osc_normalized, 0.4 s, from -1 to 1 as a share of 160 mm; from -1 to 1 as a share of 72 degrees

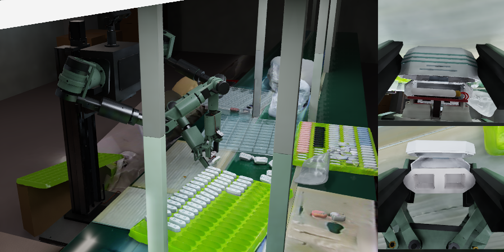R 433 22 68, 0 1 -100, -25 -97 -1, 54. L 431 22 13, 68 -24 -69, 31 95 -3, 61. Camera 938 -1677 846, -32 88 -34, 94 34 0

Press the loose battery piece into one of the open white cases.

[0.014, -0.022, -0.040, 0.001, -0.006, -0.018, -0.18, 0.000, 0.000, 0.000, 0.000, 0.000, 0.000, -0.53]
